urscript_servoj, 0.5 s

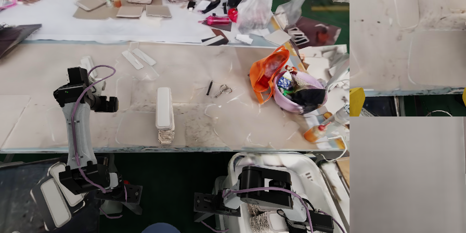R joints -99 90 41 -17 -7 -17, -32 -555 17, 6 -43 -90, -99 -16 1, 71. L joints 21 76 94 -78 8 13, 279 314 292, 50 5 -86, 10 -99 0, 94. Camera -157 -26 923, 55 4 -83, 11 -99 3
servoj([-1.7324, 1.5657, 0.7183, -0.2882, -0.1262, -0.2913]) # right
rq_move(62) # right
servoj([0.3741, 1.3326, 1.6346, -1.3588, 0.1393, 0.2306]) # left
rq_move(2) # left

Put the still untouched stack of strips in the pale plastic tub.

servoj([-1.7450, 1.5698, 0.7207, -0.2907, -0.1524, -0.3038]) # right
rq_move(20) # right
rq_move(1) # left
